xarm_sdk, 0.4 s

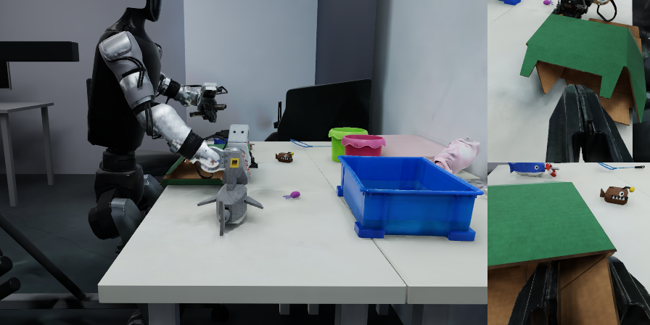R 281 -6 43, 13 97 -19, 99 -13 1, 31. L 181 206 127, 31 -89 -34, -94 -33 1, 0. Camera 307 -1138 272, -2 98 -20, 100 2 0
right.set_servo_cartesian([281.1, -6.1, 42.6, 175.8, -78.9, 86.4])
right.set_gripper_position(325)
left.set_servo_cartesian([180.7, 206.3, 127.1, 178.6, -69.9, -69.5])
left.set_gripper_position(0)

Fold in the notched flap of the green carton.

right.set_servo_cartesian([279.9, -8.0, 42.4, 179.7, -78.4, 82.2])
right.set_gripper_position(215)
left.set_servo_cartesian([180.6, 206.1, 126.9, 178.6, -69.9, -69.5])
